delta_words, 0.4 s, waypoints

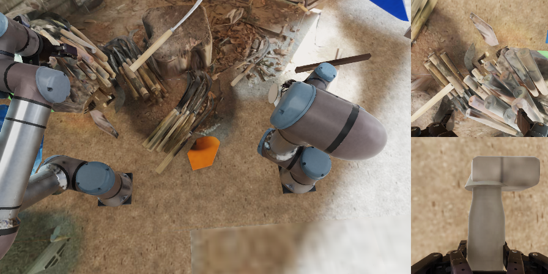R 373 1033 576, -21 98 0, -98 -21 2, 50. L -500 644 579, -4 88 48, -100 0 -8, 87. Camera 1077, -1 92 40, 100 1 0

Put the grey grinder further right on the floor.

R right 16 up 71 away 11 cw 3 close 40 L open 1
